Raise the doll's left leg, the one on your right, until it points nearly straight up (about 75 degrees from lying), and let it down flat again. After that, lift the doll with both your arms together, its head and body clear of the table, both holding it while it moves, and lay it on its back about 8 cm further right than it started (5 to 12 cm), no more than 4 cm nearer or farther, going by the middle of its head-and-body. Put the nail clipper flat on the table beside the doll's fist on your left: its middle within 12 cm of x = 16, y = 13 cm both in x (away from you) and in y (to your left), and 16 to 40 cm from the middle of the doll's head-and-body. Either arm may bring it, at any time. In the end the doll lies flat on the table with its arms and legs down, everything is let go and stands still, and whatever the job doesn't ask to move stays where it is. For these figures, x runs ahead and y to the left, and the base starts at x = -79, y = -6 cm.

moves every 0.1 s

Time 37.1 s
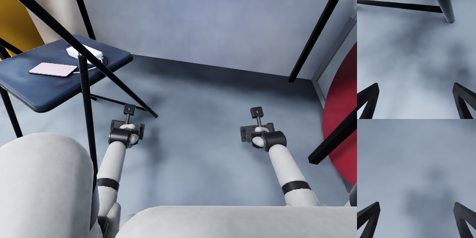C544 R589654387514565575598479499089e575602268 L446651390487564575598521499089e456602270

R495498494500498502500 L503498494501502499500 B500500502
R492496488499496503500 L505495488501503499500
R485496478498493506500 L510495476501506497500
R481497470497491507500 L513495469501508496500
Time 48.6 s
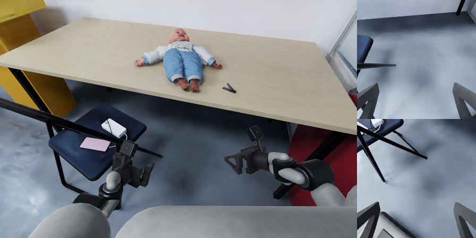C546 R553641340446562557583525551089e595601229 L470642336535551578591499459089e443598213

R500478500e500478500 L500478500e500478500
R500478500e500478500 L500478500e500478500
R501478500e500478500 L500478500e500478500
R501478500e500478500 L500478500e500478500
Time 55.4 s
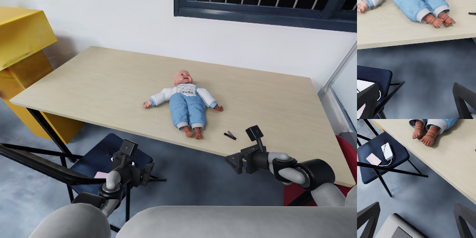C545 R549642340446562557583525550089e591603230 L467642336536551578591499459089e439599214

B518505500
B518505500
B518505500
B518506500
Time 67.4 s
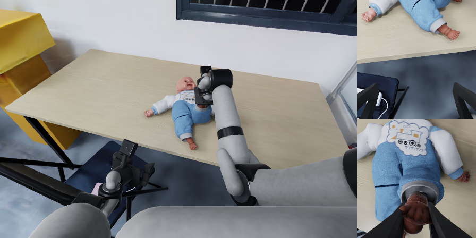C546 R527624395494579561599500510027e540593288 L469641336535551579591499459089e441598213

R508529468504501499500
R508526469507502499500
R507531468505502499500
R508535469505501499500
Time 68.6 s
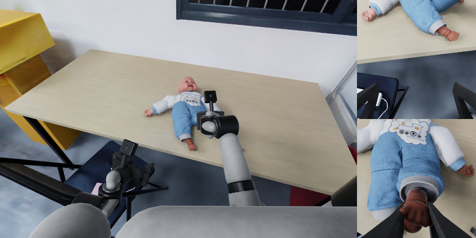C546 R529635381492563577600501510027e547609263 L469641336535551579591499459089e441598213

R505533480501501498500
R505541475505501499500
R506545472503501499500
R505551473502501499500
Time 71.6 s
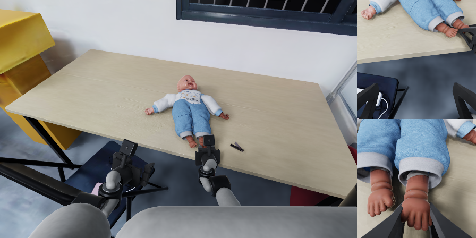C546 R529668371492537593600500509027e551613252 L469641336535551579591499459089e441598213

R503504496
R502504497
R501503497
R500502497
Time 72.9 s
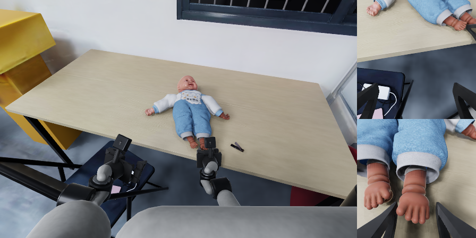C546 R531670369493538592600499508046e552613249 L461640338535558574590503456089e437596216

R499476494 L470495508493505507500e473484519
R502470488499497502511 L470496508493505508500
R508470482497495502511 L470496508492505508500
R505480488498496502506e499500477 L482497505495503505500
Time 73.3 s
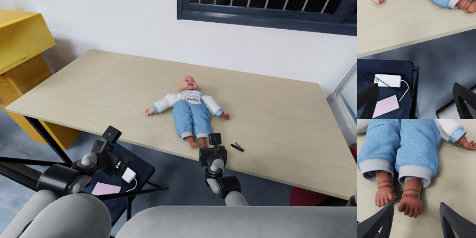C546 R533659364490540591599500512056e556614240 L450639341532568566586508450089e428591223

R506485486496492503511e502499478 L481496506496503505500
R511483480492489505510 L477498505493504505500
R513482487496491503506 L479497506495502505500
R512483487495490503511 L480492508496503505500
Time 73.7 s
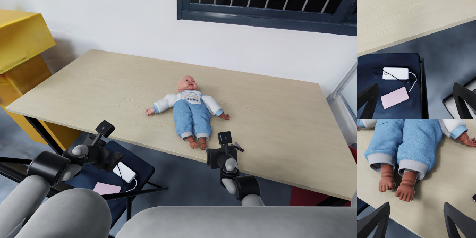C546 R538655357477548585597505523067e561613233 L442638343531574560583509446089e423587228

R512482480491486506511 L477496505494504506500
R515482487495490503506 L478496505495502505500
R510483486495489503511 L480494507496503505500
R508483481492487505510 L478496505494504505500e485478516
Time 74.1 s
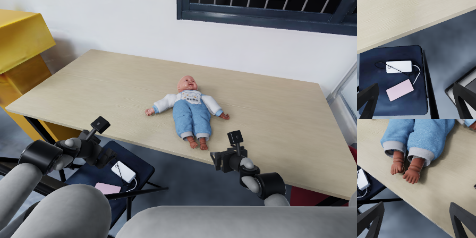C546 R544650350463556574592514536082e569611229 L435638344528580553580510441089e418582233

R515481487495490503506 L477496506495502506500e486479515
R506485489496491504506 L484494506497502504500
R505486490497492503506 L486497504497502503500
R507486492498493502500e522492501 L486499502496502503500
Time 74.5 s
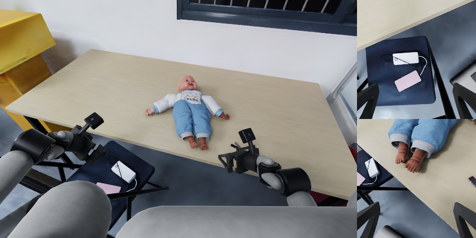C546 R549646345454559566588519544089e577609228 L428636346525584548578512439089e414576237

R502489493497494503500e520492502 L490498502497502502500
R502491495498495502500 L492498502498502502500
R500488498500495502500 L494500501
R500489498500496502500 L496499501498501501500
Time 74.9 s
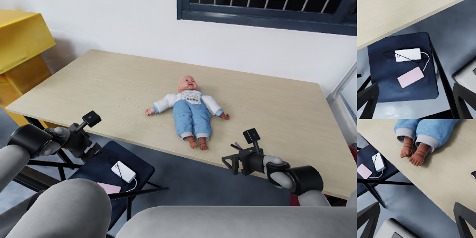C546 R551645342449561561585523548089e583607227 L425636347523586546577512437089e413573240

R500490497499496502500 L495499501
R501490497499496502500 L494499501498501502500
R500490497499496502500e514493503 L494500501
R499491500500497502500e512494503 L497500500
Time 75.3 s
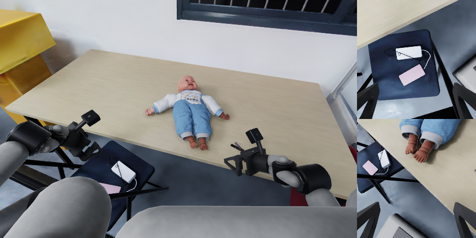C546 R552643340445562557582526551089e586606228 L423636347522587544576513436089e412572241

R499493502 L497500500
R500494504
R500495503
R499495503
R499494503
R500495503
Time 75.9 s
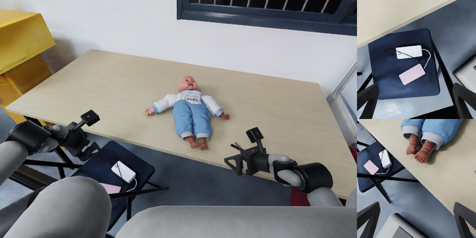C546 R552643340445562556582526551089e587605228 L422636347522587544576513436089e412572241

R500496502
R499497501
R499498500
R499498500
R499498501
R499498500
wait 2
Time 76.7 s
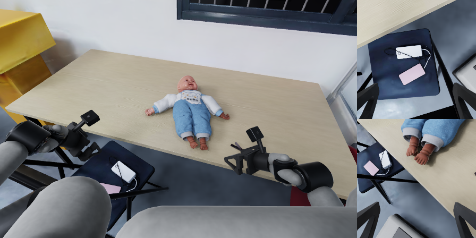C546 R552642340445561557582526551089e587605229 L422636347522587544576512436089e412571242

B506500500
B511500500
B515500500
B518500500
B519500500
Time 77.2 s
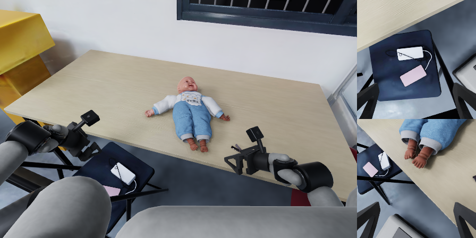C546 R551638340445561557582526551089e586602227 L422632347523587544576512436089e412568241

B519500500
B519500500
B519500500
B519500500
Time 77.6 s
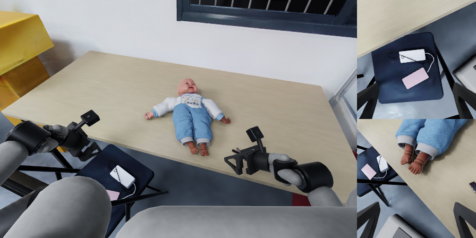C546 R552640338446561557582526550089e586603225 L423634347523587543575512435089e412569241

B518500500
B518499500
B518499500
B519499500
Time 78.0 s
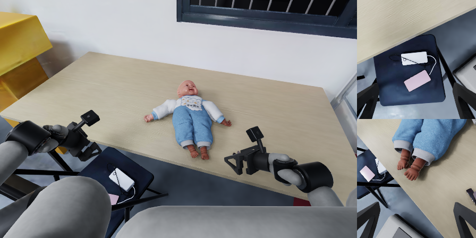C546 R547640337445561557582526551089e582603225 L418633345523587544576512436089e407569239

B519499500
B519499500
B519499500
B519499500
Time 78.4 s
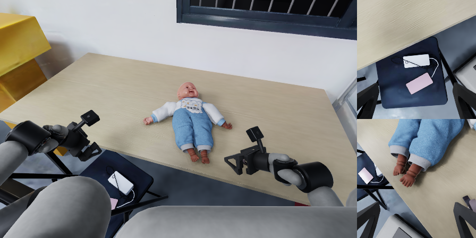C546 R554644345445561557582526551089e589607233 L425637353523587543576512436089e414573247

B519499500
B519499500
B518499500
B518499500
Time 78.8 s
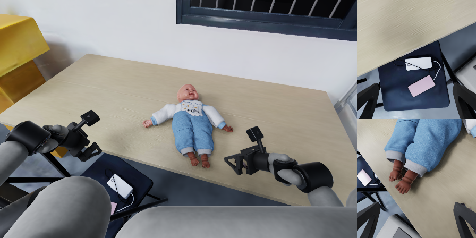C546 R549640344445561557582526551089e584603232 L420634352523587543576512436089e409569246

B518499500
B518499500
B519499500
B519499500
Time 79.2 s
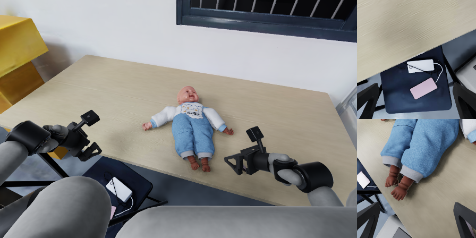C546 R551641340445561557582526551089e586604228 L422635348523587543576512436089e411571242

B519499500
B519499500
B519499500
B519499500
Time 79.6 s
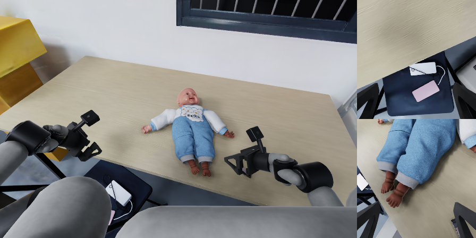C546 R552640337445561557582526551089e587603225 L423634345522587544576512436089e412569239

B518499500
B518499500
B518499500
B519499500
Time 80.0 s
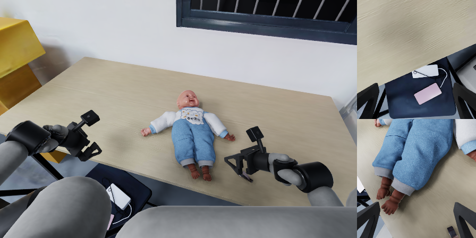C546 R551641338445561557582526551089e586604226 L422635345522587544576512436089e412570239

B519499500
B519499500
B519499500
B519499500
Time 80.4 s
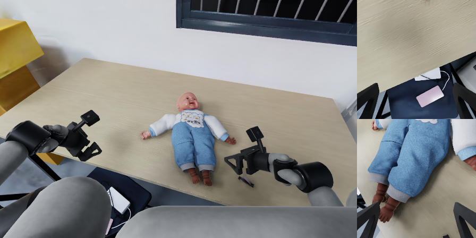C546 R551642341445561557582526551089e586605228 L422636348523587544576512436089e411571242

B519499500
B519499500
B518499500
B518499500
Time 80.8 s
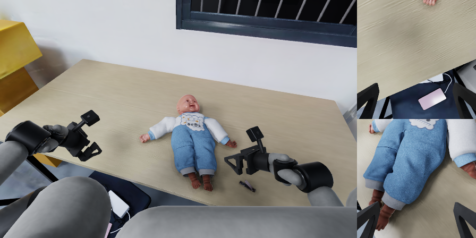C545 R551635339445561557581526552089e587598227 L422629345522587544576512437089e412564239

B518499500
B519499500
B519499500
B514499500
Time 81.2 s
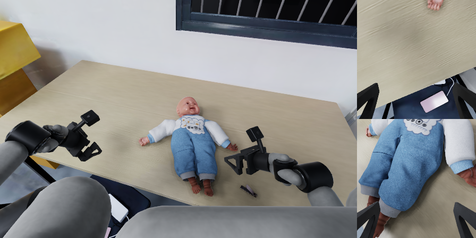C546 R552641339445561557582526551089e587604227 L423635347523587544576512436089e412571241

B509499500
hold
hold
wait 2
R503502497500498498490
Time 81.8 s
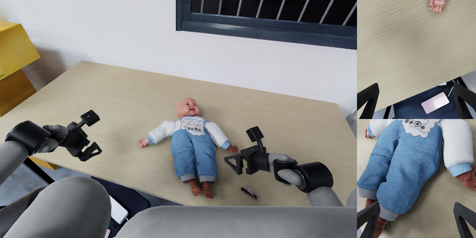C546 R550638341445561557582525551087e585601228 L421632349523587543576512436089e410568243

R507504493499496496490
R514510484498492492483
R517515477497488489489
R519519472496487487484
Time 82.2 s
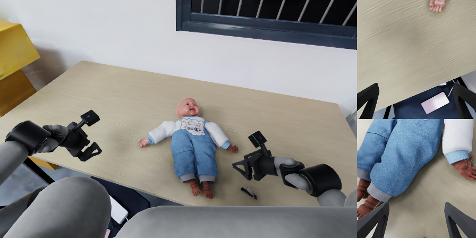C546 R556643335448569550579517559065e592596226 L421632349523587543576512436089e410568243

R520518471496486486490e533472493
R512511481497491492495e524479497
R511511482497491492489
R513513480497490491489
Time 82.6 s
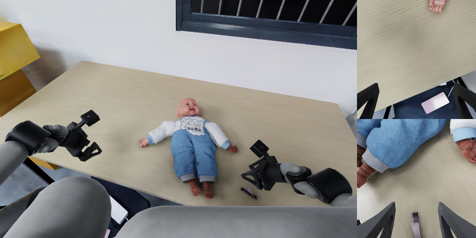C546 R562647328452577542572508569048e601589225 L421632349523587543576512436089e410568243

R514513480497491491494
R510510483497493494496
R509509485498493495496
R508508487498494495500e512485501
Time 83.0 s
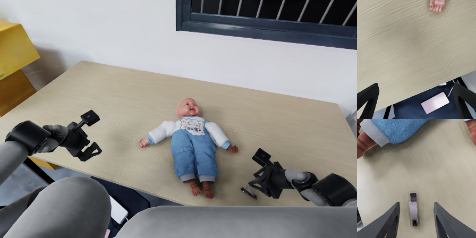C546 R566651322455582536565503576041e605584223 L421632349523587543576512436089e410568243

R507507488497495495500e512486503
R507505491498496496500
R506504494499498497500
R505505493499498497500
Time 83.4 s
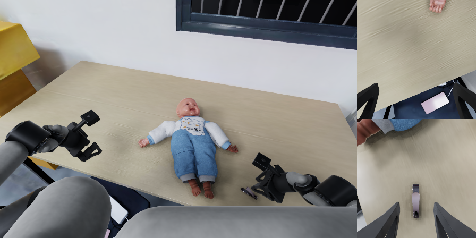C546 R568653319458585532562501578041e608581224 L421632349523587543576512436089e410568243

R506505493499497497500
R507504493499497497500
R506504494498498497500e507491503
R503503495498498499500e506492504
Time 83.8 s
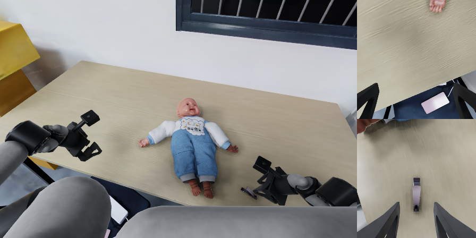C546 R569654317459586531559499581041e609579224 L421632349523587543576512436089e410568243

R503502498
R503502499
R503502498
R503501498
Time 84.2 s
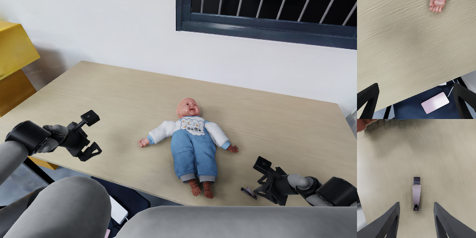C546 R569654317459586530559499581041e610578224 L421632349523587543576512436089e410568243

R501501498
hold
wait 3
R498506501
R497513502
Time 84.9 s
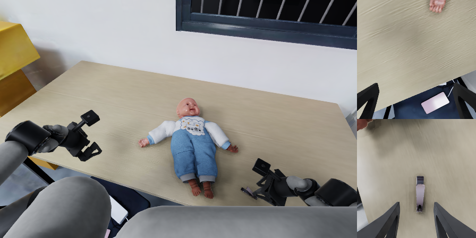C546 R568657316458586529559502581041e610578225 L421632349523587543576512436089e410568243

R499517506
R501516509501501498500
R500513508
R500507508e502499510
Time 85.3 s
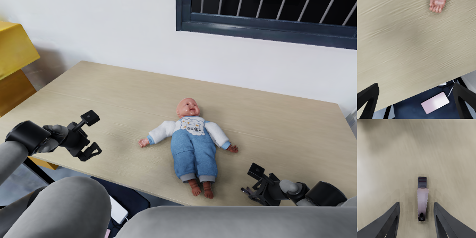C546 R568665317459587528559502580041e610580229 L421632349523587543576512436089e410568243

R501505507e503497509
R502505505
R502505504
R501505503
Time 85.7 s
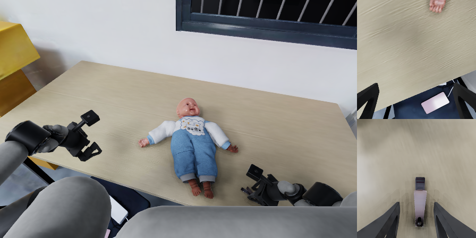C546 R568668317460587528559502581041e610580231 L421632349523587543576512436089e410568243

R500504504
R501504503
R501504504
R500502503501501500469
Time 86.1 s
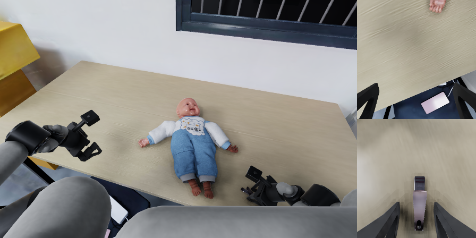C546 R568670318460587528559501580034e609581232 L421632349523587543576512436089e410568243

R500499503501500500469e502497503
R500499501501500500482e502496503
hold
R501499501
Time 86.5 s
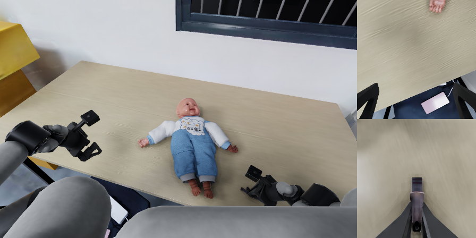C546 R568670318460587529559500580011e610581233 L421632349523587543576512436089e409568243

R500498502
R500498501
hold
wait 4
R500488500
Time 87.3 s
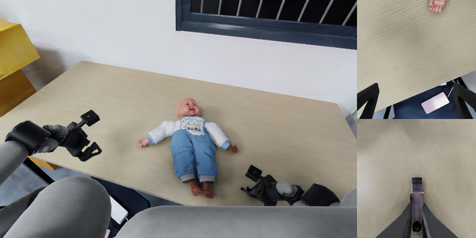C546 R568669318460587530560500580011e610580232 L421632349523587543576512436089e410568243

R500477500
R500460500
R500450498
R496460493e509481493
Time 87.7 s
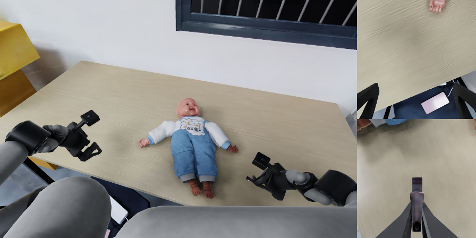C546 R570652321461586533561497580011e614574230 L421632349523587543576512436089e410568243

R494475488497499501500e503490491
R496491489496499501500
R497498494
R497500496
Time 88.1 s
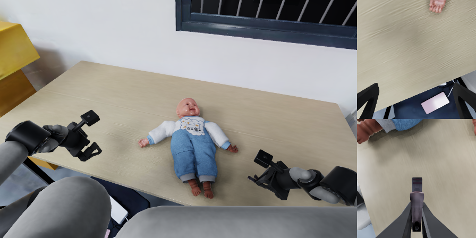C546 R569648319460586531560499580011e615572229 L421632349523587543576512436089e410568243

R498500497
R498500497
R498499497
R499499498
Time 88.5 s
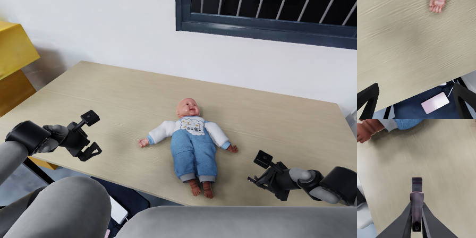C546 R568648318460587530560500580011e615572229 L421632349523587543576512436089e410568243

hold
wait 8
R493497503500499500500
R485495506501497500500
R476491513502496499500
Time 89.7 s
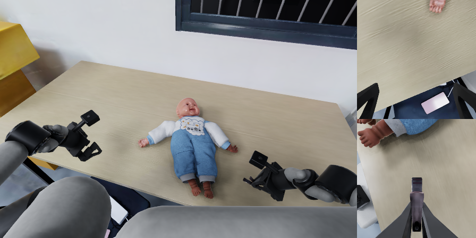C546 R563648318457587526557503582011e616571233 L421632349523587543576512436089e409568243

R473488518502495498500
R476485521504495498500
R477482527506496498500
R471485523504496499500e492508526
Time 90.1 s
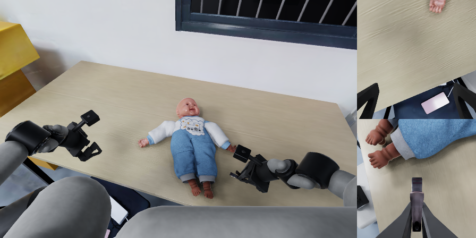C546 R551645322457587524550502586011e616571244 L421632349523587543576512436089e409568243

R467486521502495501500e490508528
R485488521503497499500
R483490519503498500500
R474495513501497500500
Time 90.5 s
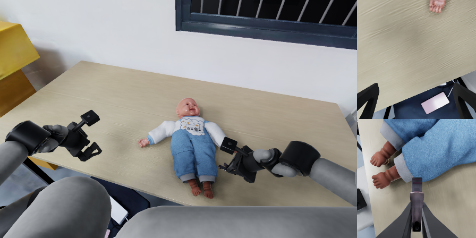C546 R541642327456587523545500589011e612574252 L421632349523587543576512436089e409568243

R464493515500496501500e484510528
R479491516e491500523
R482492519503500499500
R476498517
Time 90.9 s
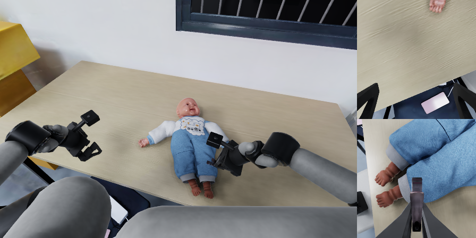C546 R531640331455587520542501591011e607577261 L421632349523587543576512436089e409568243

R463498516
R476495515
R478495516503500500500e485503519
R474500516e480505522
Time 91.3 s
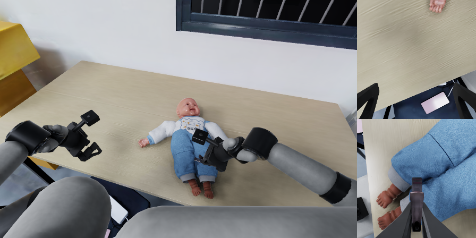C546 R520641336455587520542501591011e599582267 L421632349523587543576512436089e409568243

R464498517
R475495514
R476497514
R474501515
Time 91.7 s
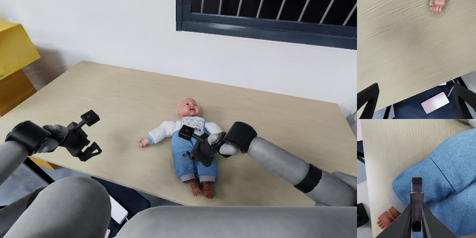C546 R510641340454587520542501591011e591586274 L421632349523587543576512436089e409568243

R463498516
R475495513
R477497513
R473500515
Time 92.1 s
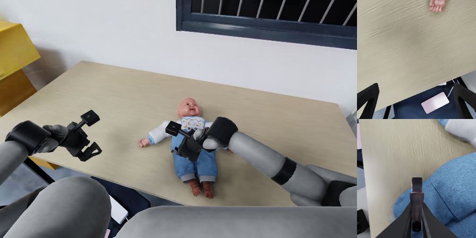C546 R499641344454587520542501591011e581588280 L421632349523587543576512436089e409568243

R463499516
R473495512
R476498512
R472503514
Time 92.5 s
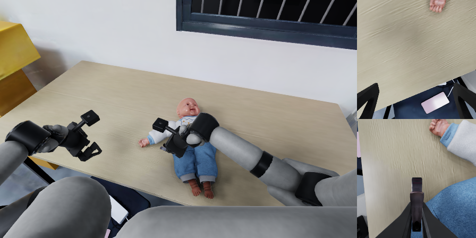C546 R488642349454587520542501591011e570589285 L421632349523587543576512436089e409568243

R465503515
R464505515
R467513515
R471517512
